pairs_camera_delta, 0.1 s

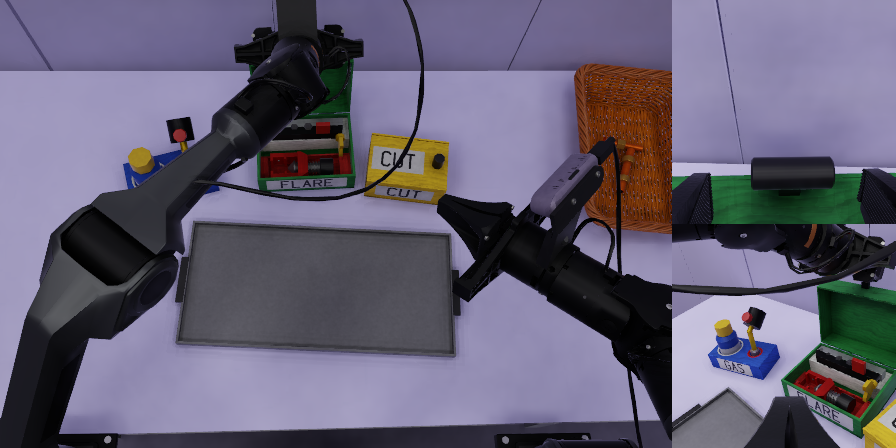R 123 -17 634, -73 -48 48, 68 -57 46, 0. L -52 -256 819, -8 -46 88, 100 -6 6, 64. Camera 855, 4 -39 -92

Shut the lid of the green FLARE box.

R: position x=+0 y=+0 z=+0 rotation rx=-0.1 ry=+0.0 rz=+0.0 | L: position x=+0 y=-7 z=+12 rotation rx=+1.7 ry=+0.1 rz=+0.3 grip=+2
